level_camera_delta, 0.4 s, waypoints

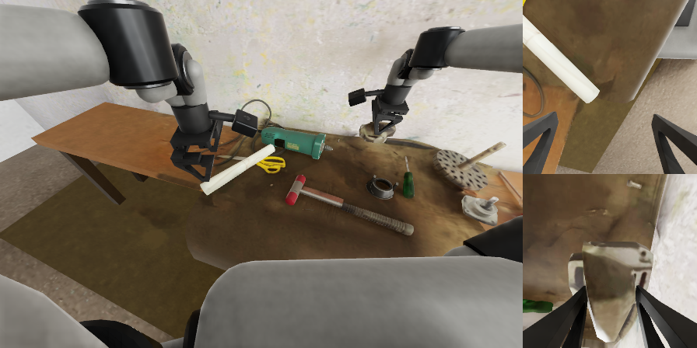R 347 313 497, 4 99 10, 25 -11 96, 45. L -121 258 292, 0 100 3, 0 3 -100, 89. Base. Camera 411, -2 72 70, 100 3 0

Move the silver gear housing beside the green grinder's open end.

R419506508500504499455 L500500500 B500500500
